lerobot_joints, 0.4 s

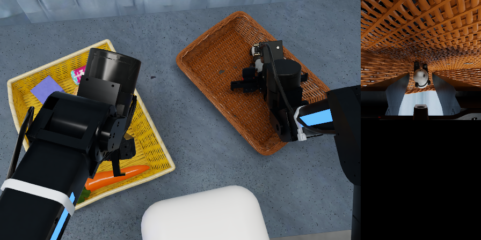R joints -1 136 62 40 6 3, 526 -273 35, 80 -11 -59, 13 99 -2, 42. L joints -28 105 90 -52 -8 -111, 396 67 243, 38 -2 -92, -92 8 -38, 49. Camera 173 8 821, 32 -7 -95, -22 -97 0
{"right_j1.pos": -0.5, "right_j2.pos": 136.4, "right_j3.pos": 61.8, "right_j4.pos": 40.2, "right_j5.pos": 6.0, "right_j6.pos": 2.5, "right_grip.pos": 50, "left_j1.pos": -27.9, "left_j2.pos": 104.9, "left_j3.pos": 89.9, "left_j4.pos": -52.1, "left_j5.pos": -8.5, "left_j6.pos": -111.1, "left_grip.pos": 59}

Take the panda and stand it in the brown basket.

{"right_j1.pos": -1.2, "right_j2.pos": 119.4, "right_j3.pos": 52.3, "right_j4.pos": 32.7, "right_j5.pos": 5.4, "right_j6.pos": 2.1, "right_grip.pos": 51, "left_j1.pos": -27.9, "left_j2.pos": 104.9, "left_j3.pos": 89.9, "left_j4.pos": -52.1, "left_j5.pos": -8.5, "left_j6.pos": -111.1, "left_grip.pos": 60}
